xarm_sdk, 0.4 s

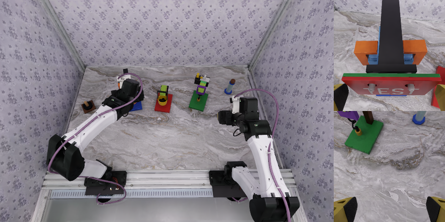R 249 -296 199, 64 3 -77, 4 -100 0, 72. L 379 194 215, 79 15 -59, 18 -98 -1, 92. Camera -169 -1 957, 50 0 -86, 0 -100 -1
right.set_servo_cartesian([249.2, -296.1, 199.0, -179.9, -39.8, 2.1])
right.set_gripper_position(658)
left.set_servo_cartesian([378.6, 194.0, 215.0, -179.2, -53.8, 9.9])
left.set_gripper_position(841)

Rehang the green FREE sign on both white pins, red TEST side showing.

right.set_servo_cartesian([249.3, -296.0, 198.9, -179.8, -39.8, 2.1])
right.set_gripper_position(664)
left.set_servo_cartesian([327.9, 194.7, 220.4, -179.8, -53.9, 11.5])
left.set_gripper_position(842)
